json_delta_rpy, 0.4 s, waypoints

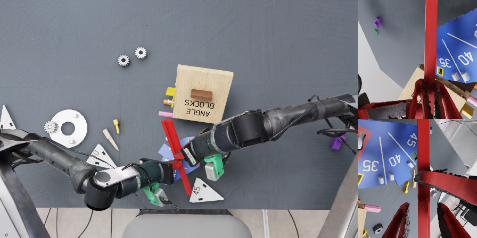R 280 1 264, -19 60 -78, -51 61 60, 26. L 248 17 237, 20 -67 -71, 13 74 -66, 10. Camera 279 0 995, 11 1 -99, -2 -100 -1

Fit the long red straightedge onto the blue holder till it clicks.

{"right": {"position": {"x": 0.2, "y": 3.2, "z": -4.2}, "rotation": {"roll": 0.2, "pitch": 0.2, "yaw": 0.2}, "grip": 0.25}, "left": {"position": {"x": 0.2, "y": 0.1, "z": -0.1}, "rotation": {"roll": 0.0, "pitch": 0.0, "yaw": 0.1}, "grip": 0.00}}
